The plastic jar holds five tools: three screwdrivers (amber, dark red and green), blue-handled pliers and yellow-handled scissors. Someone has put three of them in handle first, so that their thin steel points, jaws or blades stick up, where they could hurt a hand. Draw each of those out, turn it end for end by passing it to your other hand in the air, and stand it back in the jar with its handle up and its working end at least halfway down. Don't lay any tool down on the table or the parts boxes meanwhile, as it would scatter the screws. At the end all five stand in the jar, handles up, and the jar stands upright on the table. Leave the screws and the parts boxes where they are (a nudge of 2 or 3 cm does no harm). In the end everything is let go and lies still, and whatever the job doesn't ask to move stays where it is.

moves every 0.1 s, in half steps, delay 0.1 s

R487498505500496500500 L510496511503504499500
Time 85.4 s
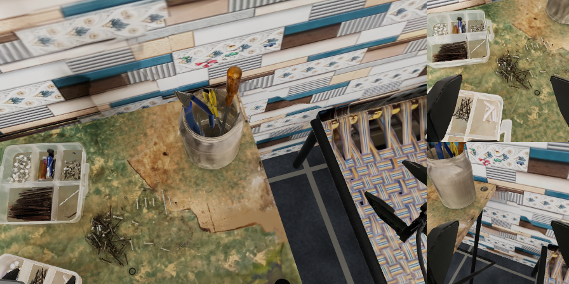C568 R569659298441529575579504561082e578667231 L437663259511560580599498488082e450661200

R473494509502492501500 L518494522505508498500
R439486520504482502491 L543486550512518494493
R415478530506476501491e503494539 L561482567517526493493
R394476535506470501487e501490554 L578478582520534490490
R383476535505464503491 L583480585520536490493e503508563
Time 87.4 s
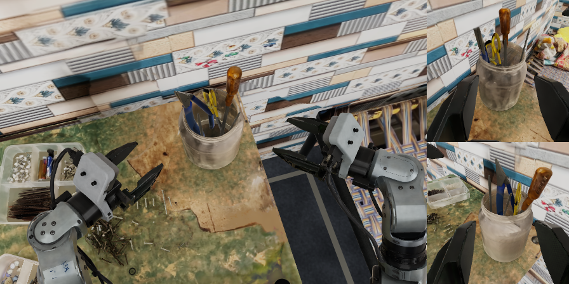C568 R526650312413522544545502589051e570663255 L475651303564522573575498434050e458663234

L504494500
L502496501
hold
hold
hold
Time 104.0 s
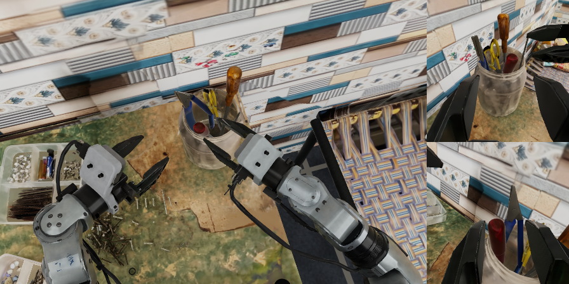C568 R500654315422506562561481577035e569662257 L478650305565522573575499434049e458662236

R578546518468530558506
R561548521475526548505
R547542518482520533500
R525524508492510516500
R513516502495504506500
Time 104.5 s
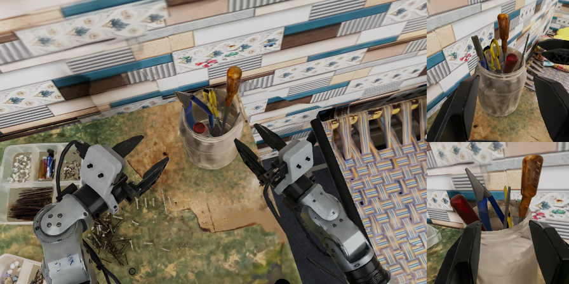C568 R514662318435495576574519564041e569669244 L478650305565522573575499434049e458662236

R505508498
R504508497
R502508496
R502510496
R502508496
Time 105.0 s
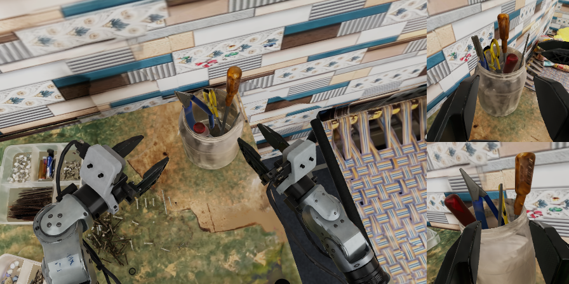C568 R514662318436495576574519564041e568669243 L478650305565522573575499434049e458662236

R501504498
hold
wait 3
R491500505
R484500510
R471500524 L500500500502500501500
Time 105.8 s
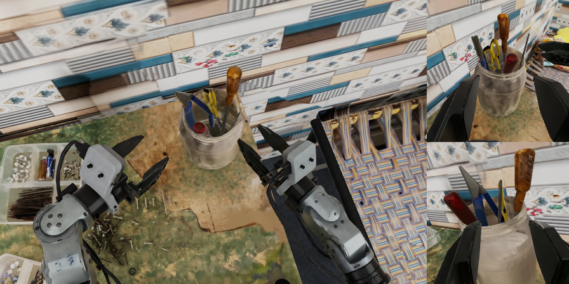C568 R513663319435495576574520564041e567669244 L478650305565522573575499434049e458662236

R461500535 L502500501503502504500
R461502539 L506500501516506517500
R466506539 L511500501527510531500
R478506527498500499460 L515502501544516548500
R485504517500500500460 L520498501554522559500
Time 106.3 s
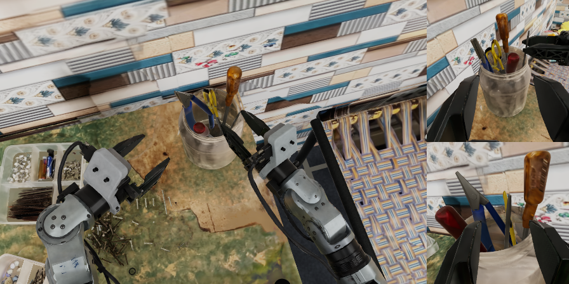C568 R507662325435496576574521564035e562668250 L478650305565522573572514432049e458663235

R492502507500500500473 L521498501560524564500
R494498504503500499493 L521500501561524567500
R496496503 L522502500563526568500
R497496501 L522502500563526568500
R495486502 L522504500564524566500
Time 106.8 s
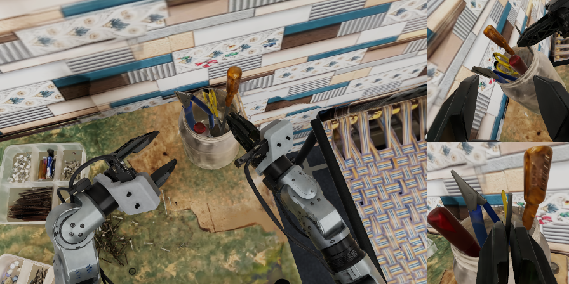C568 R506663327435496576574522564003e561668252 L483650305567522571535575444049e456663232

R496474505502496496498 L522502500564524564500
R495454506502494496498 L522502500564524564500
R497436510504494497498 L521502499564524564500
R495426511504492497498 L521504499564524564500
R495424511504492497498 L521508499564524564500
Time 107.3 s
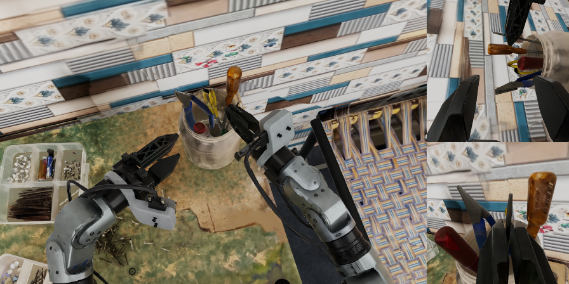C568 R505655328432497574572518567003e561664257 L487649306569520570485598487049e454660235

R496418509502492496498 L521508499563524562500
R497412507502490496498 L519508498563524562500
R499404506503488495498 L516506499563522562500
R500402504501488494498 L516506499565522563500
R499400502501486494498 L517502502568522562500
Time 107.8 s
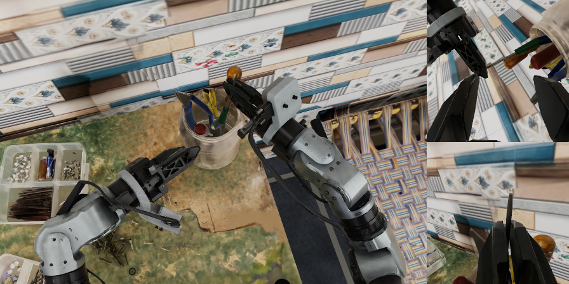C568 R503635330427499568567513573003e562655266 L492650305573519566446575538049e453656237

R499400502501486494498e486432547 L517502502568520562500
R502418505499490493498e484438537 L518498504571520561500
R505434509498492495498 L519496502571522561500
R508462511 L521498501570522558500
R509480509 L525496499566524552500
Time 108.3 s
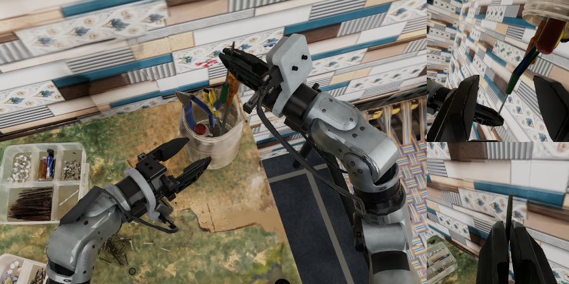C568 R502619330420501560560509579003e560644274 L494650306573521565432522570049e449651235

R506492505 L528500498550520535500
R505488504 L519506498535514524500
R505488504 L507508499517506510500
R505488504 L496504505509500504500
R505492504 L495498506
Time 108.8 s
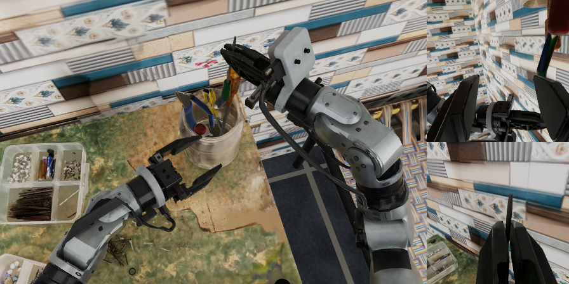C568 R502618330420502560560509579003e560642275 L499651305577520561441485579049e443638235

R503494504 L494490508
R502496501 L494488508
L493488510
L494488508
L496492505
